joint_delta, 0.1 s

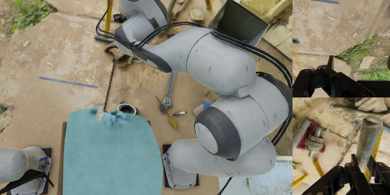R joints -11 4 37 -120 -22 143 28, 588 -102 287, 40 0 -92, -20 98 -9, 22. L joints 1 -63 7 -161 4 126 5, 348 411 388, 48 0 -88, 2 100 1, 88. Camera 27 -78 1029, 27 -11 -96, -3 -99 11

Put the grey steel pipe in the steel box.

R481420486452558473442478 L500500500500500500500501
